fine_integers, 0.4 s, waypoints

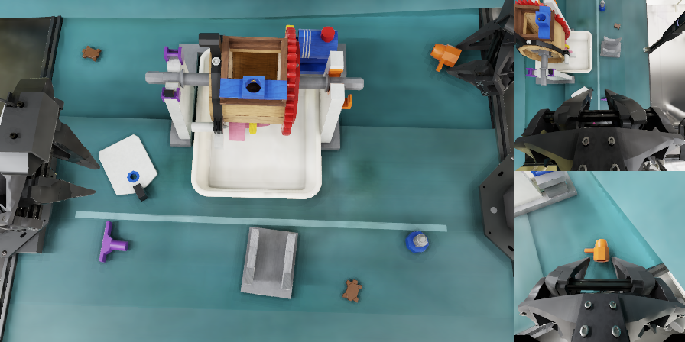R 299 -365 22, 30 65 -70, 91 -42 0, 51. L -22 219 253, 0 -58 -82, -100 1 0, 27. Camera -176 0 785, 30 2 -95, 3 -100 -1
29900,-36508,2152,-21656,-13741,-9071,5126,-2160,21918,25293,18609,-18789,5970,2712

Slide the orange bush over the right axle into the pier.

30133,-36239,2223,-21586,-13934,-9126,5156,-2160,21916,25300,18594,-18793,5980,2737
